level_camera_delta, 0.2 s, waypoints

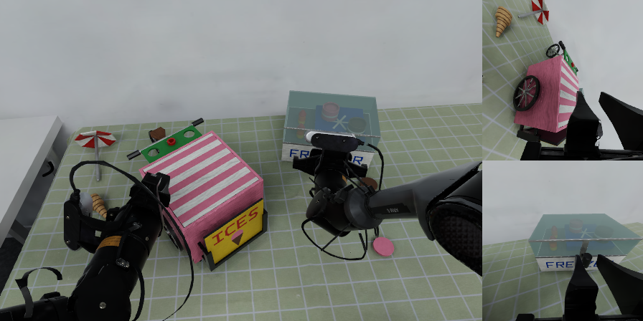R 171 510 469, 18 32 93, 98 2 -20, 33. L -149 397 292, 8 32 94, 36 -89 27, 32. Camera 606, -3 75 66, 100 5 0

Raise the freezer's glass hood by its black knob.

R502510508498500499501 L500500500500500500501
